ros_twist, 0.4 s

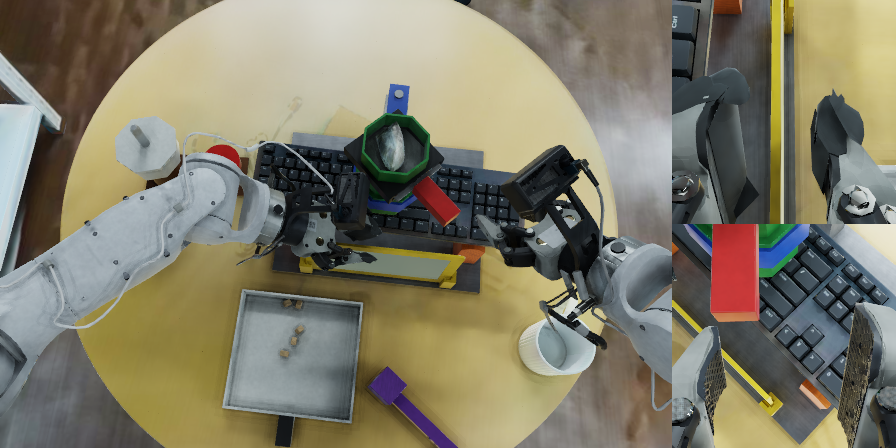R 468 -135 314, 56 60 -58, 73 -68 0, 49. L 440 9 166, 3 -87 -50, -100 -5 3, 23. Camera 221 22 918, 31 5 -95, 16 -99 0

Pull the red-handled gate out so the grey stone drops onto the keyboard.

right_twist: {linear: {x: 0.036, y: 0.132, z: 0.002}, angular: {x: 0.00, y: 0.00, z: 0.00}}
right_gripper: {position: 0.050}
left_twist: {linear: {x: -0.026, y: 0.074, z: 0.069}, angular: {x: -0.04, y: -0.07, z: 0.32}}
left_gripper: {position: 0.024}
